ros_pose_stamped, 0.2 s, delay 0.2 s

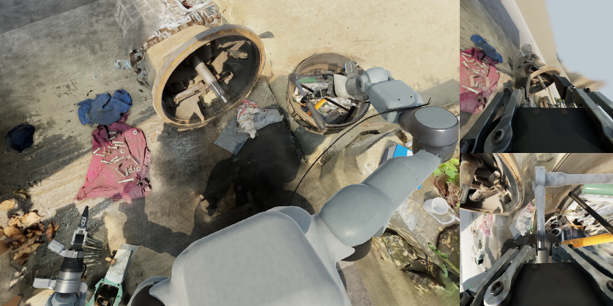R 438 -481 193, 32 54 -78, 3 -83 -56, 17. L 307 433 401, 87 -49 -6, -17 -42 89, 46. Camera 133 -4 1343, 18 -7 -98, -38 -92 0
right_pose: {position: {x: 0.4383, y: -0.4815, z: 0.1931}, orientation: {x: -0.943, y: 0.032, z: -0.162, w: 0.290}}
right_gripper: {position: 0.0166}
left_pose: {position: {x: 0.3074, y: 0.4326, z: 0.4008}, orientation: {x: 0.697, y: 0.212, z: 0.472, w: 0.497}}
left_gripper: {position: 0.0457}

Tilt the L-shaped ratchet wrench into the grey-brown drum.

right_pose: {position: {x: 0.4286, y: -0.4838, z: 0.2066}, orientation: {x: -0.958, y: 0.000, z: -0.180, w: 0.224}}
right_gripper: {position: 0.0000}
left_pose: {position: {x: 0.3073, y: 0.4325, z: 0.4007}, orientation: {x: 0.697, y: 0.212, z: 0.471, w: 0.497}}
left_gripper: {position: 0.0461}
